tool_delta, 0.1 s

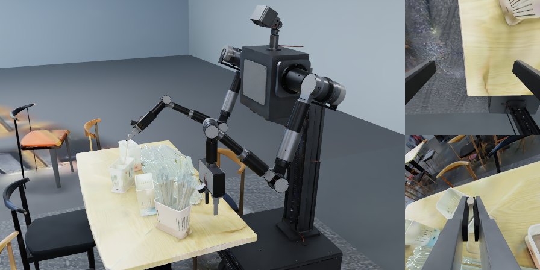R -369 721 1920, -61 52 -60, -38 47 80, 4. L 32 769 1344, 0 100 -1, -34 1 94, 82. Camera 927, 0 34 94, 100 0 0

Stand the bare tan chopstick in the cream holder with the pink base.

R536490472501502500496 L501502501500500500500
